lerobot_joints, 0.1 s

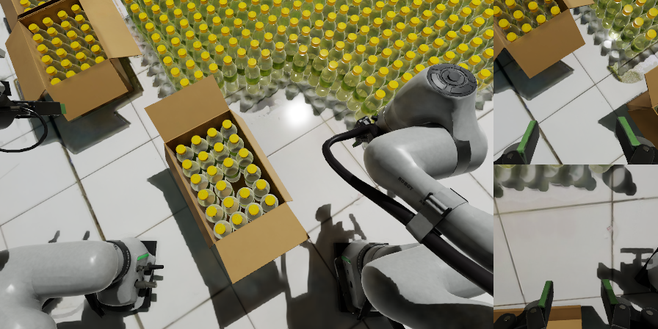R joints 15 -43 -6 -165 -5 123 76, 297 -339 233, 0 0 -100, -88 -48 0, 59. L joints 5 -63 7 -161 2 127 10, 349 446 403, 48 1 -88, 1 -100 0, 91. Camera 59 -45 929, 28 4 -96, 1 -100 -4
{"right_j1.pos": 14.9, "right_j2.pos": -42.6, "right_j3.pos": -6.4, "right_j4.pos": -165.2, "right_j5.pos": -4.9, "right_j6.pos": 122.6, "right_j7.pos": 76.3, "right_grip.pos": 65, "left_j1.pos": 4.6, "left_j2.pos": -63.0, "left_j3.pos": 6.8, "left_j4.pos": -160.8, "left_j5.pos": 2.5, "left_j6.pos": 126.7, "left_j7.pos": 9.8, "left_grip.pos": 100}

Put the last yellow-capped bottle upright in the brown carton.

{"right_j1.pos": 10.4, "right_j2.pos": -42.8, "right_j3.pos": -11.9, "right_j4.pos": -164.8, "right_j5.pos": -9.4, "right_j6.pos": 122.3, "right_j7.pos": 68.9, "right_grip.pos": 66, "left_j1.pos": 4.6, "left_j2.pos": -63.0, "left_j3.pos": 6.8, "left_j4.pos": -160.8, "left_j5.pos": 2.5, "left_j6.pos": 126.7, "left_j7.pos": 9.8, "left_grip.pos": 100}
